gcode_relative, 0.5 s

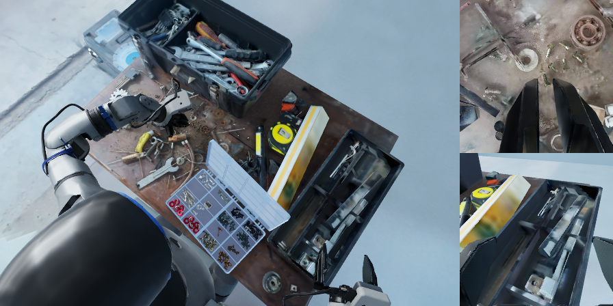R 228 -277 142, 89 36 -27, 36 -93 -4, 82. L 298 230 19, 45 -30 -84, -54 -84 1, 12. Camera 116 -68 680, 26 19 -95, 60 -80 0

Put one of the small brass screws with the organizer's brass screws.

T2 G91 G1 X0.0 Y-0.2 Z-6.0 A0.0 B0.0 C0.0 S10.2
